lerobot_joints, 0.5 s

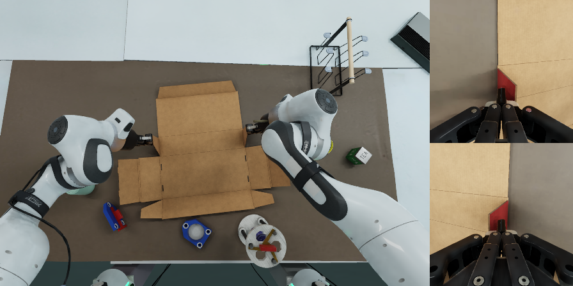R joints 10 25 7 -101 23 128 -5, 623 -144 72, -3 37 -93, 13 -92 -37, 0. L joints -10 12 -6 -121 -30 138 4, 578 237 66, 6 -37 -93, 11 -92 37, 1. Camera 458 11 882, 15 -2 -99, 1 -100 2
{"right_j1.pos": 9.5, "right_j2.pos": 25.0, "right_j3.pos": 7.0, "right_j4.pos": -101.0, "right_j5.pos": 23.4, "right_j6.pos": 128.4, "right_j7.pos": -5.2, "right_grip.pos": 0, "left_j1.pos": -9.7, "left_j2.pos": 12.2, "left_j3.pos": -5.8, "left_j4.pos": -121.2, "left_j5.pos": -29.7, "left_j6.pos": 138.1, "left_j7.pos": 3.7, "left_grip.pos": 1}

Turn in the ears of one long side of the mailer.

{"right_j1.pos": 9.7, "right_j2.pos": 18.1, "right_j3.pos": 5.9, "right_j4.pos": -100.7, "right_j5.pos": 20.7, "right_j6.pos": 118.3, "right_j7.pos": -0.1, "right_grip.pos": 0, "left_j1.pos": -9.8, "left_j2.pos": 3.6, "left_j3.pos": -5.1, "left_j4.pos": -120.7, "left_j5.pos": -23.4, "left_j6.pos": 126.6, "left_j7.pos": -4.3, "left_grip.pos": 0}
